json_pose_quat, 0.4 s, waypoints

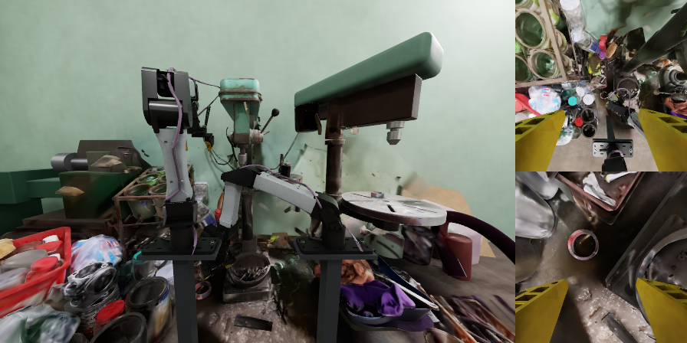R 214 184 126, 29 24 -93, 63 -78 -1, 90. L 276 272 680, 46 2 -89, 3 -100 -1, 94. Camera -416 2 655, 99 0 -12, 0 -100 0
{"right": {"position": [0.214, 0.184, 0.126], "rotation": [0.068, -0.926, -0.327, -0.179], "gripper": 0.090}, "left": {"position": [0.276, 0.272, 0.680], "rotation": [0.008, -0.971, -0.013, -0.237], "gripper": 0.094}}

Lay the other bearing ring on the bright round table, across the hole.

{"right": {"position": [0.213, 0.239, 0.029], "rotation": [0.083, -0.891, -0.404, -0.190], "gripper": 0.091}}
